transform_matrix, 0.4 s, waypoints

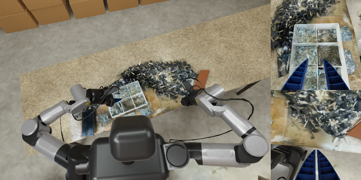R 309 -359 114, 31 12 -94, 38 -93 0, 4. L 369 45 109, 20 -66 -72, -96 -28 -1, 33. Camera -19 -43 1171, 37 -2 -93, -9 -100 -2
right matrix: 0.872 0.376 0.313 0.309 0.356 -0.926 0.123 -0.359 0.336 0.005 -0.942 0.114; gripper: 0.004
left matrix: 0.195 -0.961 0.197 0.369 -0.698 -0.277 -0.661 0.045 0.689 -0.009 -0.724 0.109; gripper: 0.033

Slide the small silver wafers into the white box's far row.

right matrix: 0.873 0.382 0.302 0.309 0.361 -0.924 0.127 -0.359 0.328 -0.002 -0.945 0.114; gripper: 0.003
left matrix: 0.193 -0.964 0.183 0.368 -0.707 -0.266 -0.655 0.047 0.680 -0.003 -0.733 0.106; gripper: 0.034
